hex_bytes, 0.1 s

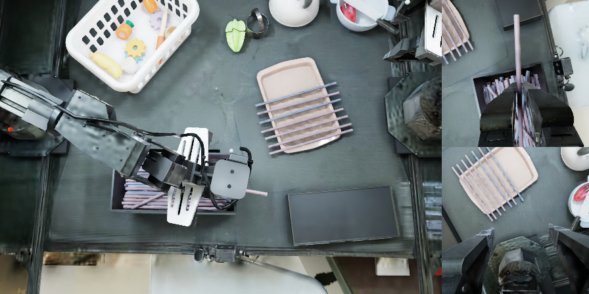R 273 560 302, -34 94 10, 28 0 96, 62. L -20 635 63, 49 86 -10, -18 -1 -98, 4. Camera 838, -3 98 21, 100 3 0

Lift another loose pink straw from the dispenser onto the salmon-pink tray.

80080080080080080000083474681C80A7F97CCFFF
